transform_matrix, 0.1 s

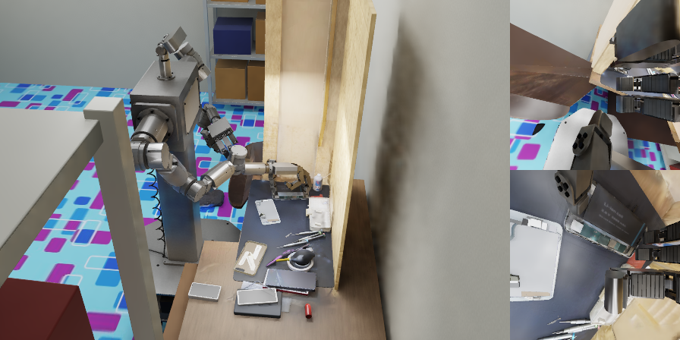R 466 67 39, 6 -10 -99, -100 7 -6, 104, tips -59 -37 150, -98 -163 147, -64 -168 144, -6 -90 64. L 181 204 111, 22 -2 -98, 71 -68 17, 21, tips -57 92 118, -57 116 114, -34 141 123, -11 105 31. Camera 494 -1623 1291, -8 82 -56, 99 10 0
right matrix: -0.081 -0.995 0.055 0.466 -0.992 0.075 -0.100 0.067 0.095 -0.063 -0.993 0.039; gripper: 0.104; thumb: -0.059 -0.037 0.150; index: -0.098 -0.163 0.147; middle: -0.064 -0.168 0.144; ring: -0.006 -0.090 0.064
left matrix: 0.667 0.711 0.221 0.181 0.732 -0.681 -0.019 0.204 0.137 0.175 -0.975 0.111; gripper: 0.021; thumb: -0.057 0.092 0.118; index: -0.057 0.116 0.114; middle: -0.034 0.141 0.123; ring: -0.011 0.105 0.031

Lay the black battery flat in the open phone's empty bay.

right matrix: -0.079 -0.995 0.055 0.466 -0.992 0.073 -0.099 0.067 0.094 -0.063 -0.994 0.037; gripper: 0.102; thumb: -0.059 -0.036 0.150; index: -0.098 -0.162 0.147
left matrix: 0.667 0.711 0.220 0.181 0.732 -0.681 -0.020 0.204 0.136 0.174 -0.975 0.111; gripper: 0.022; thumb: -0.057 0.093 0.118; index: -0.057 0.115 0.114
